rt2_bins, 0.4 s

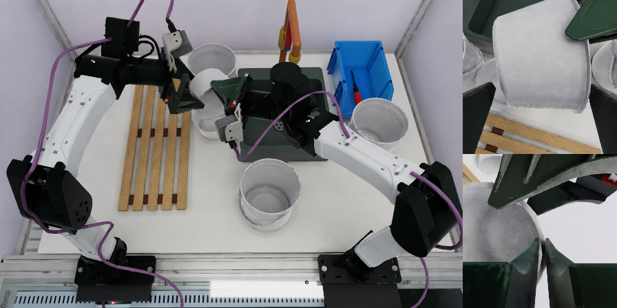R 339 46 324, 30 94 -15, 18 10 98, 5. L 358 93 294, 25 -88 -41, -95 -30 6, 87. Camera -171 1 943, 48 1 -88, 0 -100 -1

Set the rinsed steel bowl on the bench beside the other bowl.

0 128 128 128 128 128 128 255 128 128 127 128 128 128 0
